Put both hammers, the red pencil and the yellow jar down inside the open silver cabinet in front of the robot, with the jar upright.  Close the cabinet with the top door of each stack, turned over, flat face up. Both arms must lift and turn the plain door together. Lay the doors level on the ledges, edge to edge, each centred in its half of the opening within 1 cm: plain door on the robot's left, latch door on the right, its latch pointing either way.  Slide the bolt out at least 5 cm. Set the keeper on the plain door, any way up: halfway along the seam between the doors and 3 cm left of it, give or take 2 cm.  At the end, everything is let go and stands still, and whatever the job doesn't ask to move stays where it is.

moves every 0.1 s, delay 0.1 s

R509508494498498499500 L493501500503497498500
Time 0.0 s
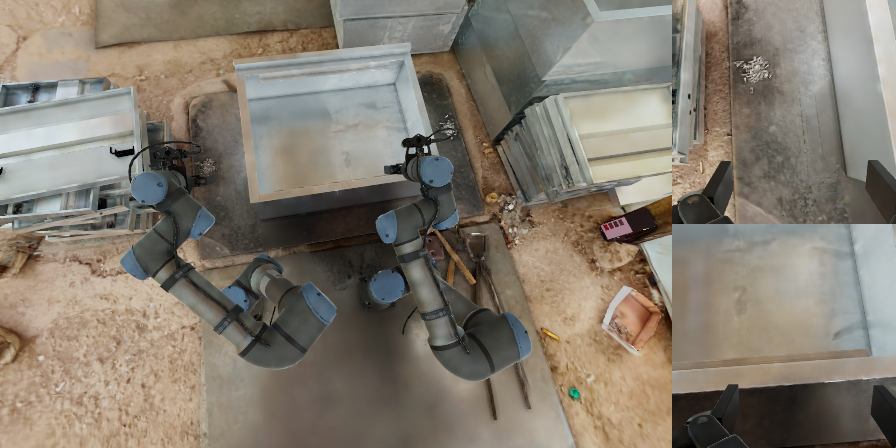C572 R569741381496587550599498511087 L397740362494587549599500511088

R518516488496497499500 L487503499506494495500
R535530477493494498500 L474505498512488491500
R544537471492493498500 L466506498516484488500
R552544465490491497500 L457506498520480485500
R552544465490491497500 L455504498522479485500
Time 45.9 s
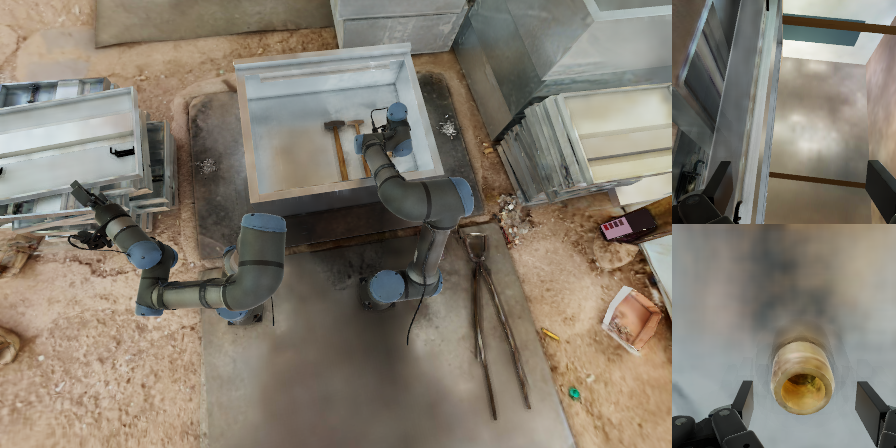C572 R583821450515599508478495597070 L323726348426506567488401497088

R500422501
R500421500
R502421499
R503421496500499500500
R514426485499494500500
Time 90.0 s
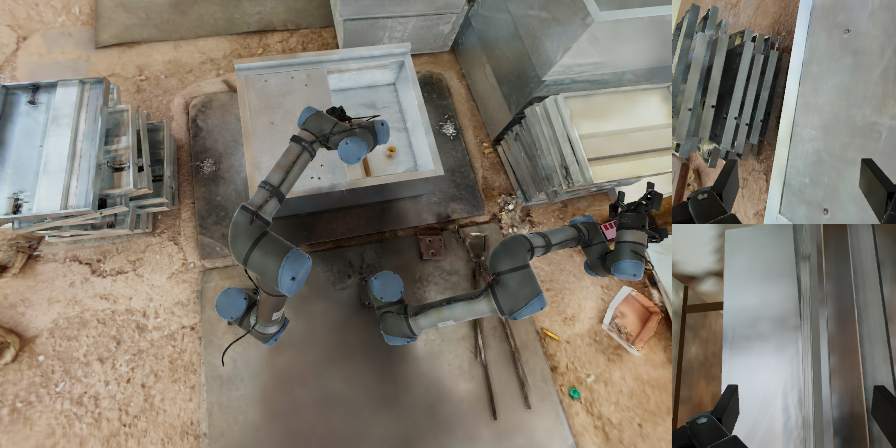C572 R767730366532494594492599509088 L475743402417553515555576534081

L424499479503478486505
L426500475504477486500
L429503468505476485500
L430504465506475484500
L434507458507473483500
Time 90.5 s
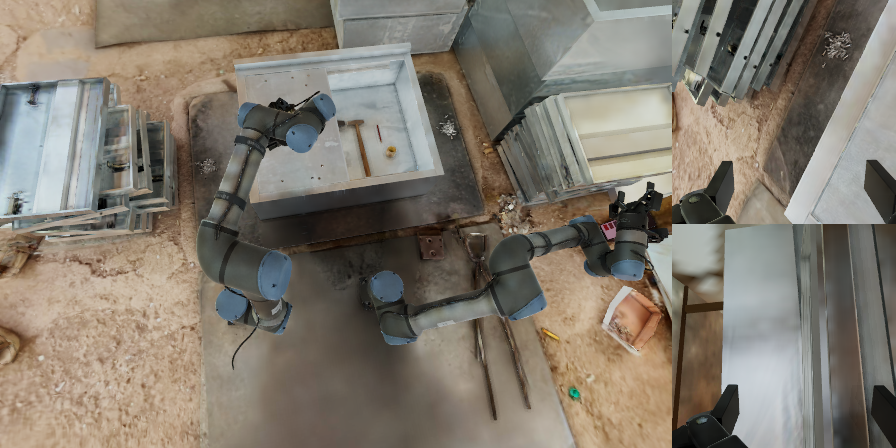C572 R767730366532494594492599509088 L441743391430570491554562557086

L437508455508473483500
L444510452510472483500
L448510452511472484500
L457512453512472484500
L462514454513473485500
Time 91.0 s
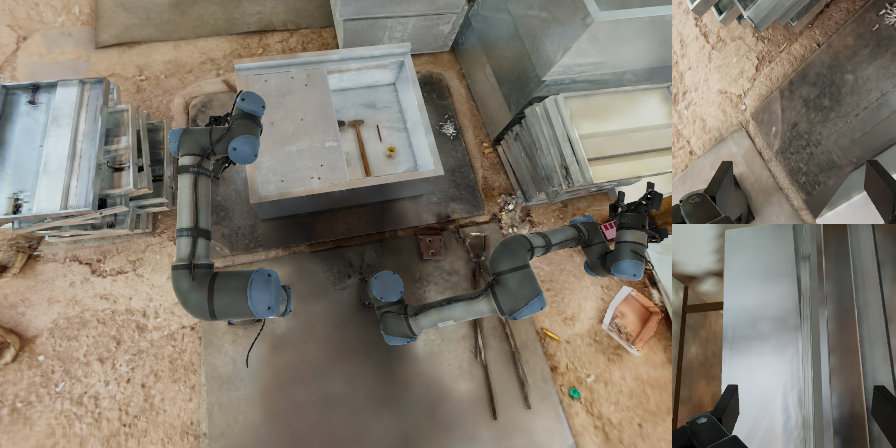C572 R767730366532494594492599509088 L415748371458588477536539585086

L471516457515473485500
L475517458516473486500
L481515463516475488500
L483514466514477490500
L489510476511484492500
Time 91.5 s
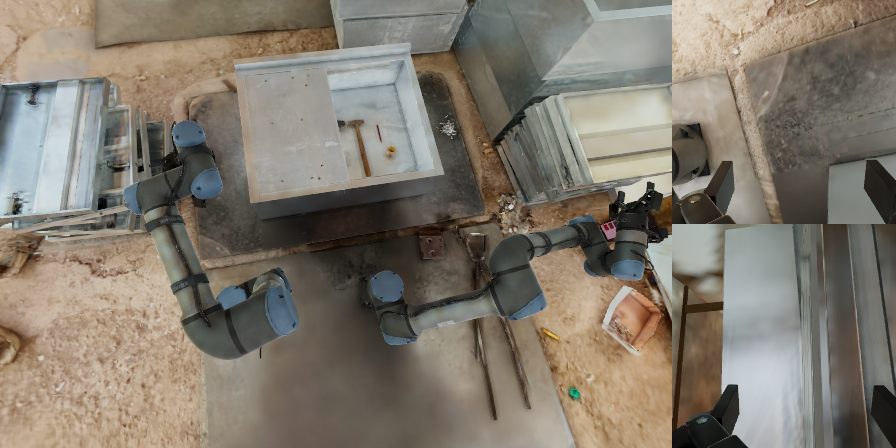C572 R767730366532494594492599509088 L403755352486598488503513599086

L492508482508488494500
L497504492504495497500
L498502497501497499500
hold
hold
